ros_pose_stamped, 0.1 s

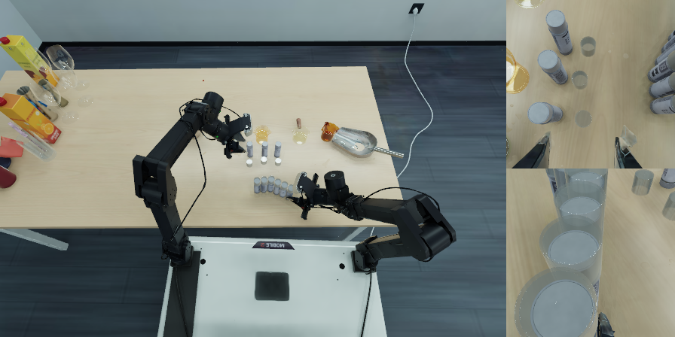R 221 -68 42, 27 81 -51, 95 -33 -3, 32. L 355 109 155, 5 -61 -79, -99 -10 2, 43. Camera -159 45 957, 47 3 -88, 3 -100 -1
right_pose: {position: {x: 0.2211, y: -0.0680, z: 0.0417}, orientation: {x: -0.712, y: -0.500, z: -0.395, w: 0.295}}
right_gripper: {position: 0.0315}
left_pose: {position: {x: 0.3551, y: 0.1091, z: 0.1545}, orientation: {x: 0.705, y: -0.631, z: 0.234, w: 0.223}}
left_gripper: {position: 0.0432}

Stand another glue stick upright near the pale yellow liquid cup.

right_pose: {position: {x: 0.2249, y: -0.0677, z: 0.0436}, orientation: {x: -0.712, y: -0.499, z: -0.400, w: 0.290}}
right_gripper: {position: 0.0000}
left_pose: {position: {x: 0.3580, y: 0.0716, z: 0.1592}, orientation: {x: 0.696, y: -0.645, z: 0.224, w: 0.221}}
left_gripper: {position: 0.0436}
